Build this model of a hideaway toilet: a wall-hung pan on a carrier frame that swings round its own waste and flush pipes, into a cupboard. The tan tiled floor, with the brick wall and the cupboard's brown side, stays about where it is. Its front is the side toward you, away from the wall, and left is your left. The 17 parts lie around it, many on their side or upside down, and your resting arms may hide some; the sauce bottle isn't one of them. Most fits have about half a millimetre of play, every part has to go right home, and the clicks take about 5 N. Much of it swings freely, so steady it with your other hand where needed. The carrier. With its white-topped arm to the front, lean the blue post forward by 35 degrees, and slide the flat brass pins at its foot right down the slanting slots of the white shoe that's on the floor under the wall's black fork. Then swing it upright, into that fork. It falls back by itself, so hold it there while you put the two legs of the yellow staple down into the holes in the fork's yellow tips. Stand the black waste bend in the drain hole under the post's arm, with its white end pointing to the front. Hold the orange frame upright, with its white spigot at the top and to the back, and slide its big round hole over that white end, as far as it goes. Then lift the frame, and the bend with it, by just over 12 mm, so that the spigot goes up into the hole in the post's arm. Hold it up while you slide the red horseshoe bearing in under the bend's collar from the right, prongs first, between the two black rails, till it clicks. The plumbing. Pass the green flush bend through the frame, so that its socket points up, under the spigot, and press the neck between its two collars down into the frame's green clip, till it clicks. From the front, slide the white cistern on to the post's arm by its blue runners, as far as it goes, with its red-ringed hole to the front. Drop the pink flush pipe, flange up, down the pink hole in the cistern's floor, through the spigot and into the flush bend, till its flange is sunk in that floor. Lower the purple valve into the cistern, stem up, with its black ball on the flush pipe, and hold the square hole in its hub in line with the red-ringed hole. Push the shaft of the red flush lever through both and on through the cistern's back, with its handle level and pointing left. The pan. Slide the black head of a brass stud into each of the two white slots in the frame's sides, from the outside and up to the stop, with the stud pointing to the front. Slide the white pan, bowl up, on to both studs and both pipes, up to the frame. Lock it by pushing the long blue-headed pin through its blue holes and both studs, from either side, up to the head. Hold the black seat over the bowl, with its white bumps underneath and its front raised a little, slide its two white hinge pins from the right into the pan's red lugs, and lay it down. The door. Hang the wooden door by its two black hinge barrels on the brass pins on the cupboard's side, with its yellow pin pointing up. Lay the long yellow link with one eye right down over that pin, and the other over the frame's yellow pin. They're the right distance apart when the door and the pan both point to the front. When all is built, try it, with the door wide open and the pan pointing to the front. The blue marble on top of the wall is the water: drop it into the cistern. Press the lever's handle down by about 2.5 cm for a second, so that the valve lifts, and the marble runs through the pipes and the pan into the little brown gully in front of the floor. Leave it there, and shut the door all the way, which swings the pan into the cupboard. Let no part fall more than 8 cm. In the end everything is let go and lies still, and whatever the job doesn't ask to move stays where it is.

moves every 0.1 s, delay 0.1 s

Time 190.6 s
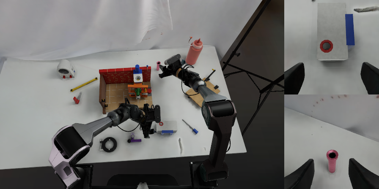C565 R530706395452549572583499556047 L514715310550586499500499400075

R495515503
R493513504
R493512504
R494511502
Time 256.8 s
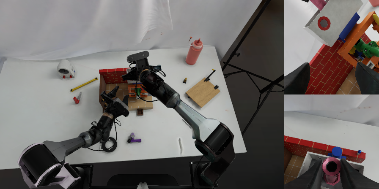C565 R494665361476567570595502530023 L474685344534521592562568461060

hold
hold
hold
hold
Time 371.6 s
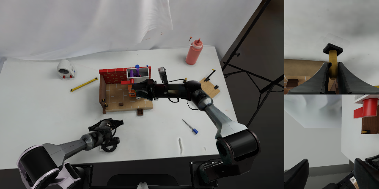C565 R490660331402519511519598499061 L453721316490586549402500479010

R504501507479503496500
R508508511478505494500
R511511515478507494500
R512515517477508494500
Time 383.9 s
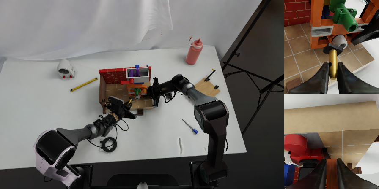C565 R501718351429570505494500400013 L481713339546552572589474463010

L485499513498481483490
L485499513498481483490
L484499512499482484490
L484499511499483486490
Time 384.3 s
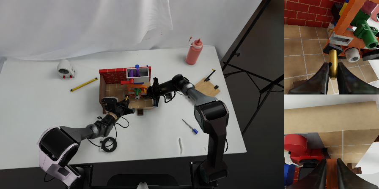C565 R501718351429570505494500400013 L477712343540548578589460479010

L486499508500486489490
L492500507500490493490
L497500507501494495490
L501500508501496497490
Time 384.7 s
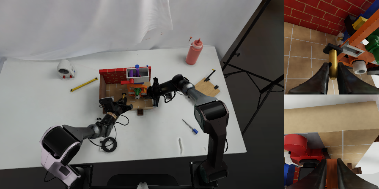C565 R501718351429570505494500400013 L474712345534545583586450492010

L504498510502496497490
L504496510502497497490
L502497507502497498490
L500498505502498498490
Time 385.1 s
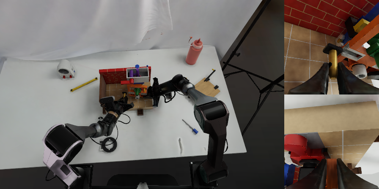C565 R501718351429570505494500400013 L475712347533545583585448494010

L499499504
L499499504
L499498504
L499498504
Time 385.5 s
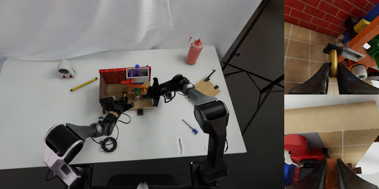C565 R501718351429570505494500400013 L475713347532545583585448495010

L499497503
L499498502
L499499502
hold
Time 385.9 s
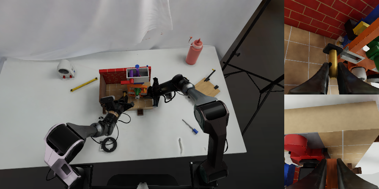C565 R501718351429570505494500400013 L475712348532543584585448494010

hold
hold
L500500503500503500490
L502499506500505499490
L503499505500506500490
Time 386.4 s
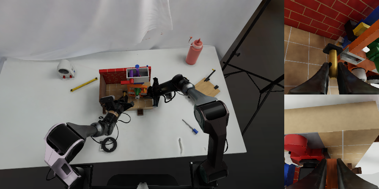C565 R501718351429570505494500400013 L475712349533542584584447494010

L503500502500505500490
L502502499499503501490
L501503498
L500503498
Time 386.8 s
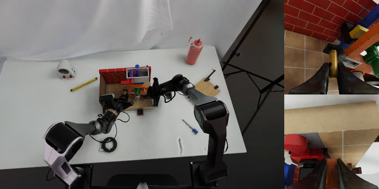C565 R501718351429570505494500400013 L476711350537541583584446490010

L500503498
L500502499
hold
hold
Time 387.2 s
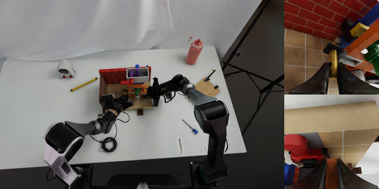C565 R501718351429570505494500400013 L476712349537542583584447490010

hold
hold
hold
L501500500
L502500499
L502500499
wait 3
L503500499
L505500499
L507500499
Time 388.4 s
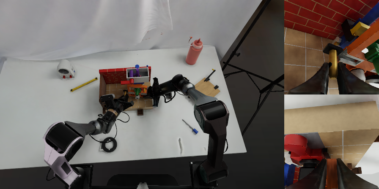C565 R501718351429570505494500400013 L476712349537543582584447490010

L508500498
L506501498
L503501499
L502501499
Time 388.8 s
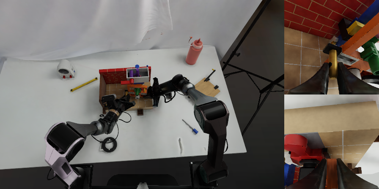C565 R501717351429570505494500400013 L478712349537542583583446490010

L502501499
L502501499
hold
hold
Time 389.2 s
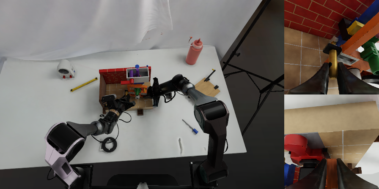C565 R501717351429570505494500400013 L478712349537542583584446490010

L503500499
L505500500
L506500500
L507500499
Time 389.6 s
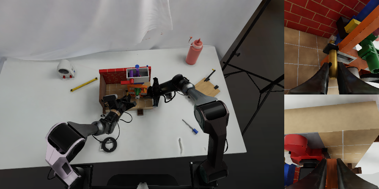C565 R501717351429570505494500400013 L480712349537543583584447490010

L507500499
L507500499
L507500499
L506501499
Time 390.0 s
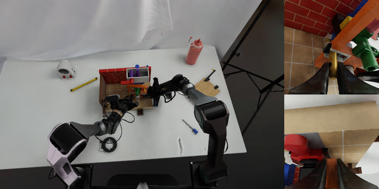C565 R501717351429570505494500400013 L482712348537542583584447489010

L504501499
L501500500
hold
hold
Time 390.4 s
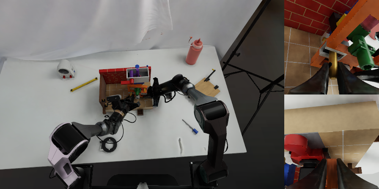C565 R501717351429570505494500400013 L484712348537542583584447489010

hold
L502501500
L505500499
L505500499
L506500499
L506500499
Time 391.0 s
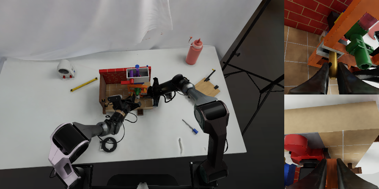C565 R501717351429570505494500400013 L485712348537542583584447490010

L505501499
L502501500
hold
hold
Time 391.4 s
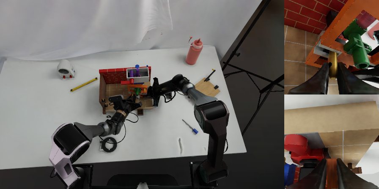C565 R501717351429570505494500400013 L486712348536542583584447490010

hold
L501500500
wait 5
L502500500
L503500500
L503500499
L503500499
L503500499
L503500499
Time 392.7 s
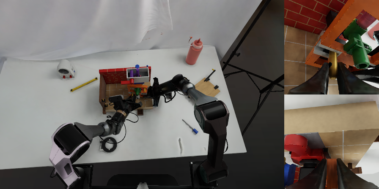C565 R501717351429570505494500400013 L486712348536542583584447491010

L503500499
L503500499
L503500499
L502500500
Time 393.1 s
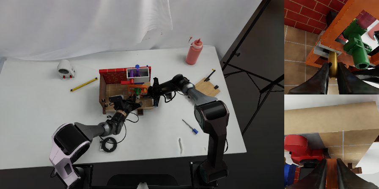C565 R501717351429570505494500400013 L486712348536542583584447491010

L502500500
L502500500
L502500500
L502500500
L502500500
L502500500
L502500499
L502500500500501500514
L502500500500501500511
L501500499500501500507
L496500499
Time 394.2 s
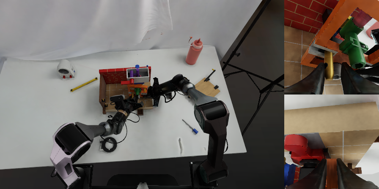C565 R501717351429570505494501400013 L488712348537542583584447489021

L496500499
L496500499
L496500499
L497500500
L493497493
L490494488
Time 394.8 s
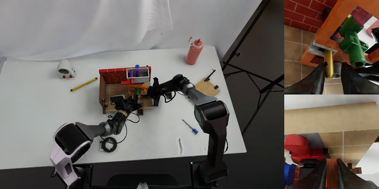C565 R501717351429570505494501400013 L488712348538543582584447489021

L489493486500498499500
L493494491
L495494493
L495493494
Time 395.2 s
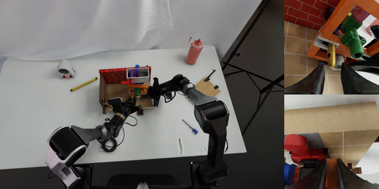C565 R501717351429570505494501400013 L485711343538543582584447489021

L495493493
L495493493
L495493494
L494493494
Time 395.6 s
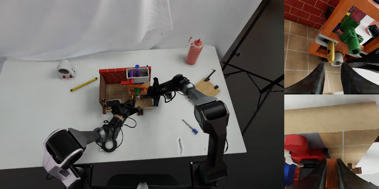C565 R501717351429570505494500400013 L484709341538543582584446490021

L495494496
L497495498
L498496500
L498497501
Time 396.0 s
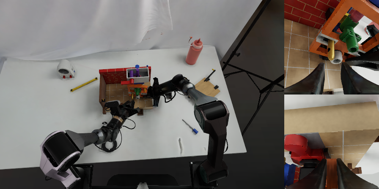C565 R501717351429570505494500400013 L483708339538543582584446490021

L498497501
L498497501
L499498501
hold
hold
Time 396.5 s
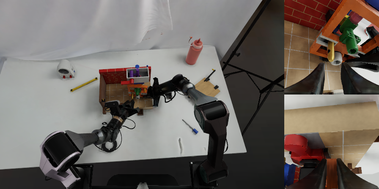C565 R501717351429570505494500400013 L483707339537542583584446490021

hold
hold
R500500500500500500516
R500500500500500499516
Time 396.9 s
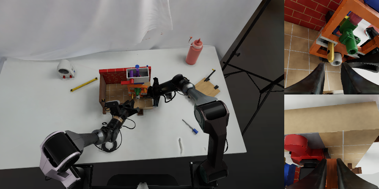C565 R501717351429570505494500400014 L483707339537542583584446490021

R500500500500500500512
R503504499
R504506499
R504506498
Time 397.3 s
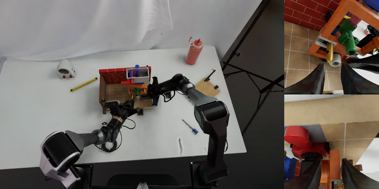C565 R500716351428569506494502400027 L483707339537542583584446490021

R503506498
R503506498
R503505498
R502505498
R502505498
R502504499
R502503500
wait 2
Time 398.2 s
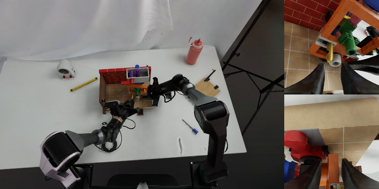C565 R501717351429570505494501400027 L483707339537542583584446490021

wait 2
R509492500 L496489503502499499500
R518484499 L492478506504497498500
R526481503500503500507 L488466507506496497500
R528479507501505500507 L485460508506495497500
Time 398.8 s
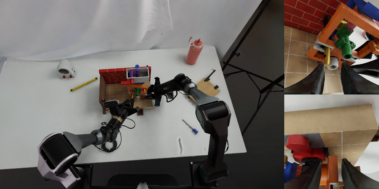C565 R504716351429570504494500400029 L483703340537539585583446489021

R523482507501506500500 L485464507505496497500
R525488512500509500500 L484465505505496497479
R528493516500512500500 L484462505505496497479
R532496521500515500500 L483460504505496497493
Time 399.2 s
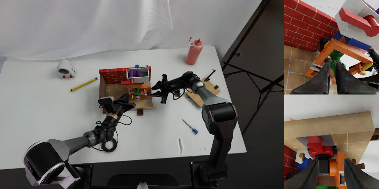C565 R513712354430570509487500401034 L478691342534531589582444488003

R535497523501517500500 L484458505507497497500
R537497525501518500500 L487455506509498497500
R535497524501518501500 L490455507510499498500
R537496523502518501500 L497458510512502501500
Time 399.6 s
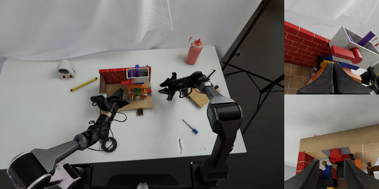C565 R524714360433571519472499404034 L473678343532523592580442487000

R539497522502519501500 L503460512513505503500
R538497521501518500500 L507463512514507504500
R540496520501518500500 L508464511514507504500
R541496518501518500500 L508464510514507504500
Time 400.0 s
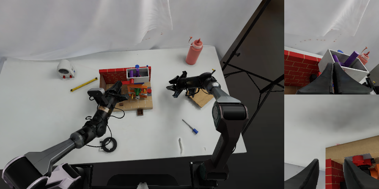C565 R537715366437571531455499411034 L474667346535511593582448475000

R541496517502518500500 L507465510514507504500
R542497515502519500500 L507466509514507505500
R543496514501519500500 L507466509515507506500
R541495513501518500500 L506469508514506506500
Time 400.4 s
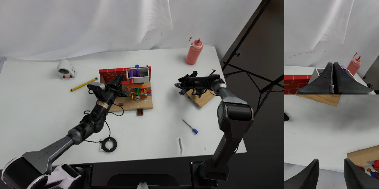C565 R550716371444572541439499420034 L476657349543500590582458461000

R542495512502518500500 L507469508515507507500
R543496510502518500500 L507468507516508509500
R534500512502515500500 L508468507517509511500
R524504515502512500500 L508470505517509513500
